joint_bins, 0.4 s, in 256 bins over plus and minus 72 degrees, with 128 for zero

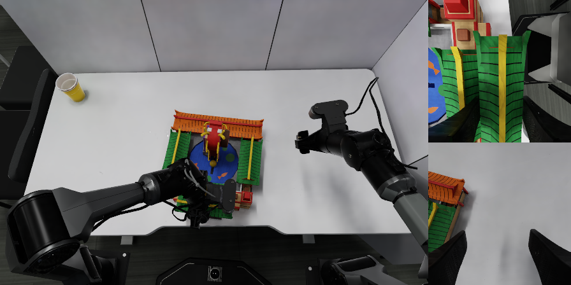R joints 14 75 -51 -4 39 4, 322 -248 203, 52 9 -85, 17 -98 1, 72. L joints -57 97 -58 -5 50 44, 162 37 100, -4 -10 -99, -99 12 3, 48. Camera 2 -5 852, 42 2 -91, 1 -100 -2

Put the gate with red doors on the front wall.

128 128 128 128 128 128 184 128 127 128 128 126 128 12
